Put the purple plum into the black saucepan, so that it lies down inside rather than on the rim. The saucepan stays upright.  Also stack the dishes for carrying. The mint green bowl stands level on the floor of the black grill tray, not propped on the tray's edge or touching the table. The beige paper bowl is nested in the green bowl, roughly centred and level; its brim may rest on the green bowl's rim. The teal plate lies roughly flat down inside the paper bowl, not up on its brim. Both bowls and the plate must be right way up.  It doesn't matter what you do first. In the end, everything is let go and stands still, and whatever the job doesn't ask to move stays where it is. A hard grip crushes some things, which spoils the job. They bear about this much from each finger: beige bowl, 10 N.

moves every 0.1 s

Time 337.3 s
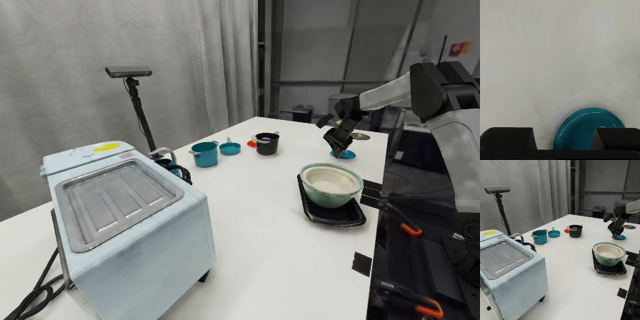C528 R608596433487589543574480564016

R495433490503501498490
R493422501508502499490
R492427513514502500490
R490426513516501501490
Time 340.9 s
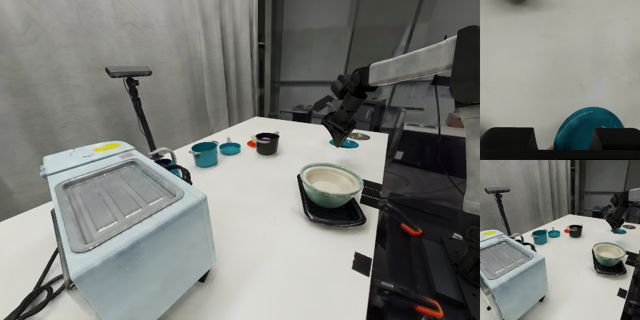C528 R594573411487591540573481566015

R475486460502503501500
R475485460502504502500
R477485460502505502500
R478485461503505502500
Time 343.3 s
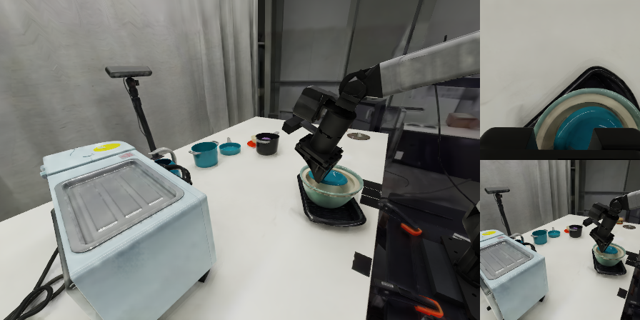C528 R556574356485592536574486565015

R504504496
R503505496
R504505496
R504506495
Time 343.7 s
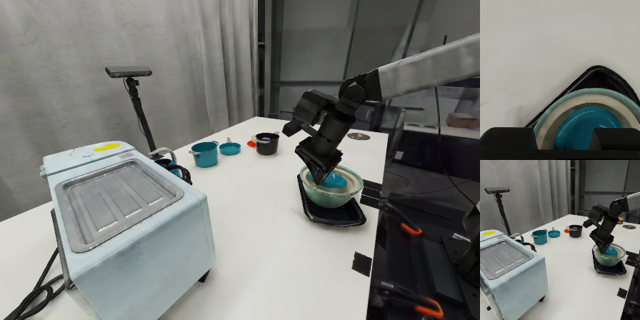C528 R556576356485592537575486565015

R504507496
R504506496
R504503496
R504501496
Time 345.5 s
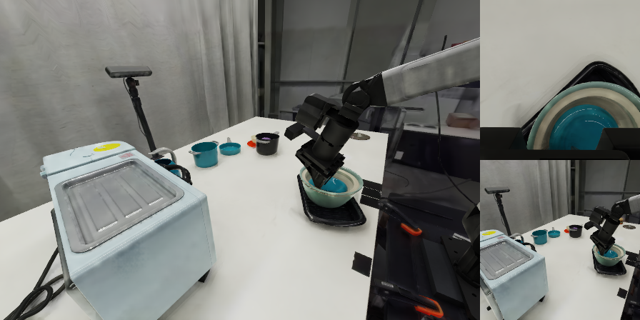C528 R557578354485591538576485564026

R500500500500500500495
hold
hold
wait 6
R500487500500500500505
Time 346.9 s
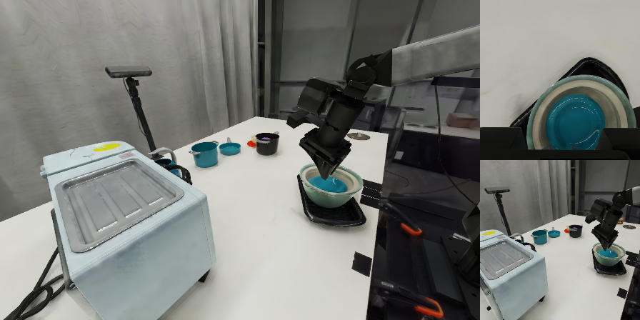C528 R559566353489593536575484564026

R494431498503500505500
R496442495502500504500
R495452496502500504500
R496472499
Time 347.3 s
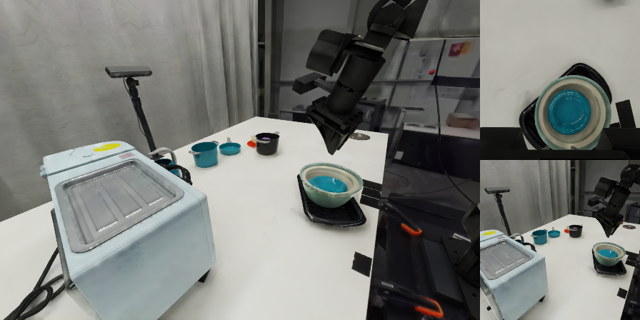C528 R559548351485592538575486564026

R495486501
R496495502
R497496502
R497496502
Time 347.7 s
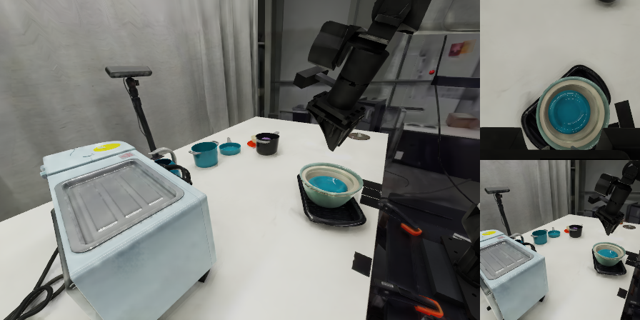C528 R559546351485591538575486564026

R496496502
R496499503
R498502502
R499503501
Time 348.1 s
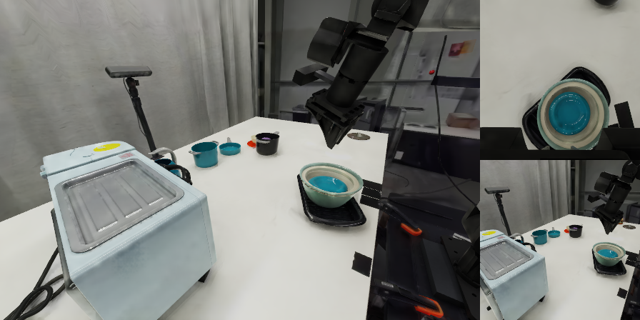C528 R558545351484591538576486564026

hold
hold
hold
hold
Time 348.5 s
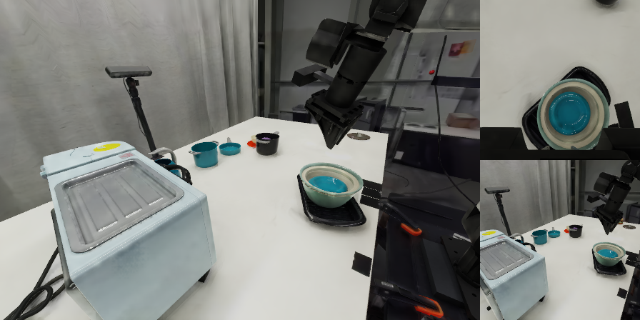C528 R558546351485591538575486564026

hold
hold
hold
hold
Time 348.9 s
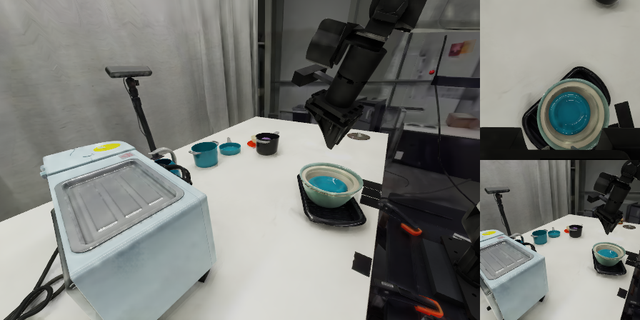C528 R558546351485591538575486564026

hold
hold
hold
hold
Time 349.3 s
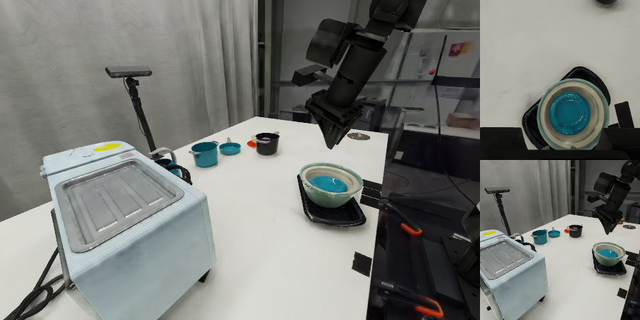C528 R558546351485591538575486564026

hold
hold
hold
hold
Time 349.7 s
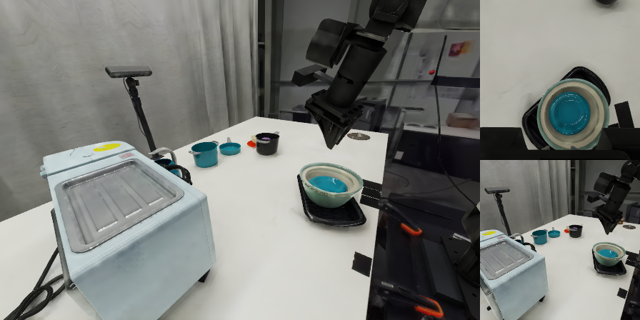C528 R558546351485591538575486564026

done
